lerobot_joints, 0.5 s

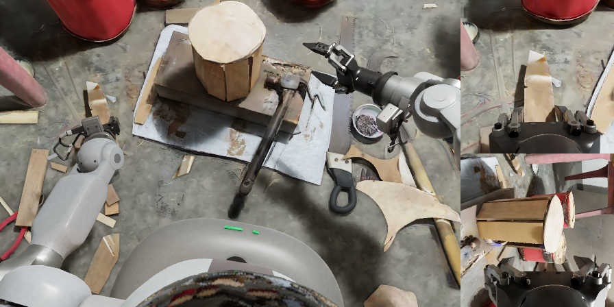R joints 12 38 -72 84 -25 23 6, 575 -54 378, 38 82 -42, 18 38 91, 95. L joints 69 -62 -21 -76 -54 20 -34, 422 467 51, 50 37 -79, 52 -85 -7, 49. Camera 118 19 1265, 23 5 -97, 22 -98 0
{"right_j1.pos": 12.4, "right_j2.pos": 38.4, "right_j3.pos": -71.7, "right_j4.pos": 84.1, "right_j5.pos": -24.9, "right_j6.pos": 23.5, "right_j7.pos": 5.7, "right_grip.pos": 99, "left_j1.pos": 68.6, "left_j2.pos": -62.3, "left_j3.pos": -21.3, "left_j4.pos": -75.8, "left_j5.pos": -53.7, "left_j6.pos": 20.1, "left_j7.pos": -33.7, "left_grip.pos": 51}

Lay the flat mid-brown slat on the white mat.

{"right_j1.pos": 12.4, "right_j2.pos": 38.4, "right_j3.pos": -71.7, "right_j4.pos": 84.1, "right_j5.pos": -24.9, "right_j6.pos": 23.5, "right_j7.pos": 5.7, "right_grip.pos": 100, "left_j1.pos": 69.3, "left_j2.pos": -61.8, "left_j3.pos": -21.9, "left_j4.pos": -77.6, "left_j5.pos": -54.3, "left_j6.pos": 21.0, "left_j7.pos": -34.4, "left_grip.pos": 6}
